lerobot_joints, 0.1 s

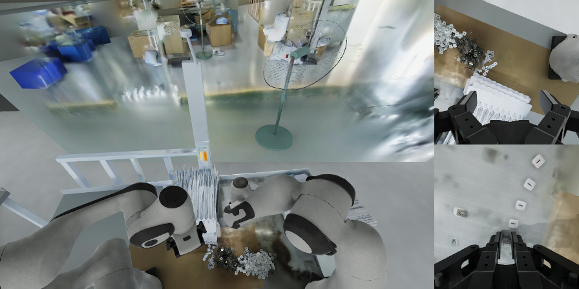R joints 1 25 -15 -135 16 158 55, 371 -40 24, 0 -1 -100, -93 -36 0, 14. L joints 3 -58 2 -164 1 103 48, 128 168 314, -2 2 -100, -45 89 3, 85. Camera -113 26 1083, 70 5 -71, 4 -100 -3
{"right_j1.pos": 1.1, "right_j2.pos": 24.8, "right_j3.pos": -15.0, "right_j4.pos": -135.1, "right_j5.pos": 16.2, "right_j6.pos": 158.1, "right_j7.pos": 55.0, "right_grip.pos": 16, "left_j1.pos": 3.0, "left_j2.pos": -58.5, "left_j3.pos": 2.1, "left_j4.pos": -163.6, "left_j5.pos": 1.3, "left_j6.pos": 103.4, "left_j7.pos": 48.1, "left_grip.pos": 100}

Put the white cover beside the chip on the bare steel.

{"right_j1.pos": 0.6, "right_j2.pos": 24.4, "right_j3.pos": -14.6, "right_j4.pos": -135.3, "right_j5.pos": 16.7, "right_j6.pos": 158.2, "right_j7.pos": 54.5, "right_grip.pos": 31, "left_j1.pos": 3.0, "left_j2.pos": -58.5, "left_j3.pos": 2.1, "left_j4.pos": -163.6, "left_j5.pos": 1.3, "left_j6.pos": 103.4, "left_j7.pos": 48.1, "left_grip.pos": 100}
